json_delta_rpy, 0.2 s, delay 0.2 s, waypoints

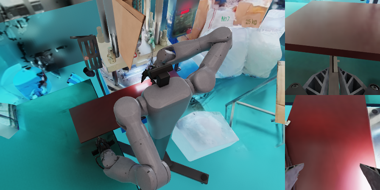R 261 -22 151, -2 57 -82, 100 4 0, 82. L 98 372 15, 87 12 -48, 14 -99 1, 13. Camera -396 307 1159, 50 -24 -83, -43 -90 0

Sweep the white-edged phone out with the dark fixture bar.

{"right": {"position": {"x": 0.0, "y": 0.1, "z": 0.0}, "rotation": {"roll": 0.3, "pitch": 0.0, "yaw": -0.3}, "grip": 1.00}, "left": {"position": {"x": 1.9, "y": 25.2, "z": 0.2}, "rotation": {"roll": 0.2, "pitch": 0.0, "yaw": 1.0}, "grip": 0.00}}
